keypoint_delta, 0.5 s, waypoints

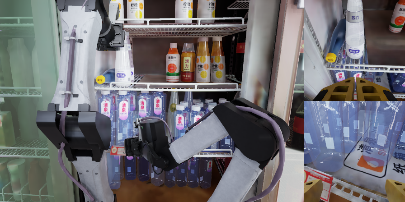R -44 328 735, -30 20 93, 95 0 31, 71. L -119 -17 648, 4 34 94, 100 0 -4, 0. Camera 651, 0 22 97, 100 0 0

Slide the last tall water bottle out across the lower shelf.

R494549465502504498492500499 L501500500498500500498500499
